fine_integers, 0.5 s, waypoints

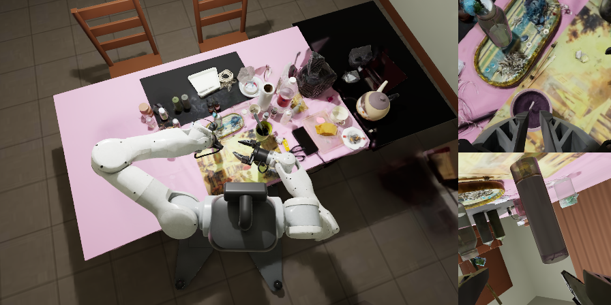R 356 4 132, 35 93 -13, -87 38 32, 75. L 365 129 185, 33 -18 -93, -50 -87 -1, 9. Camera -47 52 1272, 31 0 -95, 3 -100 1
35616,402,13234,-7798,16697,11212,7537,36547,12911,18533,28919,-7734,5704,933

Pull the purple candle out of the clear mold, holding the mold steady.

35860,5522,12418,-11035,14336,9535,7000,36546,12911,18423,28949,-7711,5666,882
